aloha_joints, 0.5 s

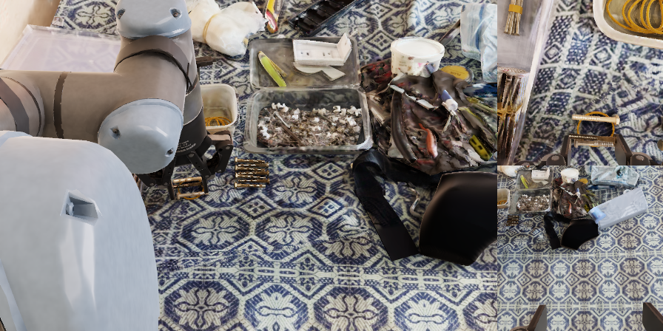R joints -71 -54 -111 -78 82 16, 375 -305 470, 47 1 -88, 1 -100 -1, 88. L joints -90 -134 -84 -52 88 -14, 707 102 18, 1 -4 -100, 23 -97 4, 44. Camera 158 -8 769, 62 3 -79, 3 -100 -1
[-1.574, -2.335, -1.458, -0.912, 1.532, -0.244, 0.50, -1.245, -0.941, -1.935, -1.365, 1.433, 0.282, 1.00]

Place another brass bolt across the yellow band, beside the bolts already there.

[-1.575, -2.336, -1.458, -0.912, 1.532, -0.244, 0.67, -1.245, -0.941, -1.935, -1.365, 1.433, 0.282, 1.00]
